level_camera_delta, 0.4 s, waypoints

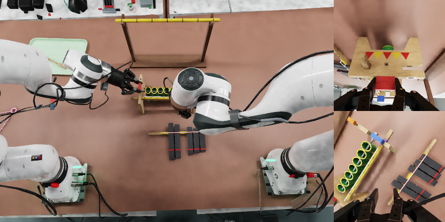R 31 827 323, -7 99 13, 58 14 -81, 36. L -155 890 468, 71 71 -1, 1 1 100, 41. Camera 1039, -2 93 36, 100 2 0

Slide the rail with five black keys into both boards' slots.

R534547450496560499501 L500500500500500500460
